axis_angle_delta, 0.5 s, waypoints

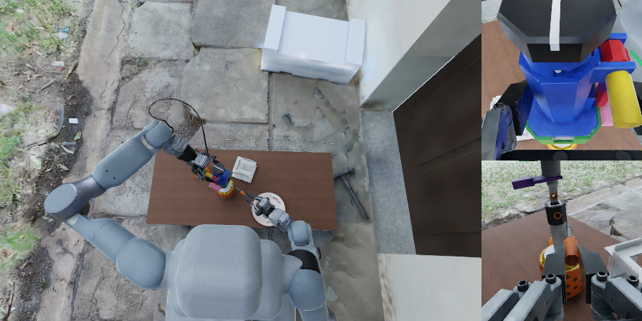R 299 -43 337, 57 78 -25, 81 -59 -1, 13. L 342 62 491, -33 -72 -61, -91 42 0, 65. Camera 70 -38 1529, 31 1 -95, 3 -100 0

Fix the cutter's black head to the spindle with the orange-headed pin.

right position: 0.0 0.0 0.0; gripper: 0.0
left position: 0.0 0.0 -1.1; rotation: -0.55 0.55 0.63 0.4; gripper: 6.0
